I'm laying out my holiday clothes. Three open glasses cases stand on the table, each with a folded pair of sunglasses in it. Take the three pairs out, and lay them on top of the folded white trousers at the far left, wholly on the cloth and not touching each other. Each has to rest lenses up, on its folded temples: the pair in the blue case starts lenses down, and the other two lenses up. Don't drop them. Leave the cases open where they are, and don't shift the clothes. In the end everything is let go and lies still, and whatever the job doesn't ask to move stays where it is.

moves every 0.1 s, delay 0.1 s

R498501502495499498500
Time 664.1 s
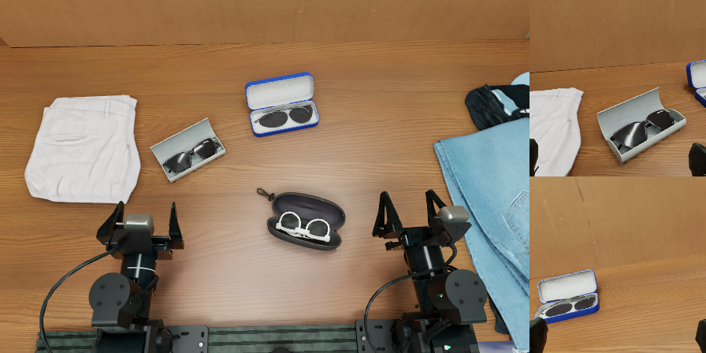C569 R564654300490502599597521509088 L444660298499512599599510500088

R496502504491498496500
R488504513481495488494
R481496521476491481494
R471499534471485470488
R467502543471480463490
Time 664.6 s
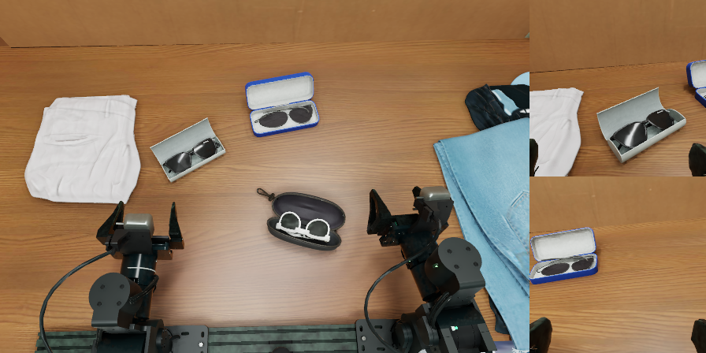C569 R560660303486527595598514511083 L444660298499512599599510500088

R462504552476474456485
R459504557482469454489
R457504561488465454485
R457505562492462456489
R457505564496461458485
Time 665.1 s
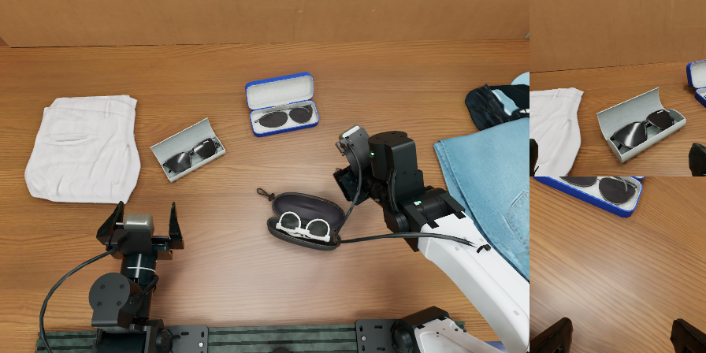C569 R544669322484575564585477548058 L444660298499512599599510500088

R456507564497459459489
R455509564499458461484
R454510565500458463489
R458509559502461467487
R462509554503464471492
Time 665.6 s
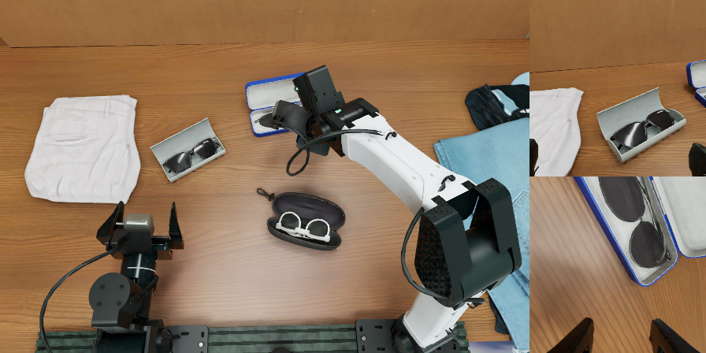C569 R523678349497589546523456587031 L444660298499512599599510500088

R473504540503472478494
R481502530503480484500
R490498517503488490500
R494497511503493494500
R496497506502496497500
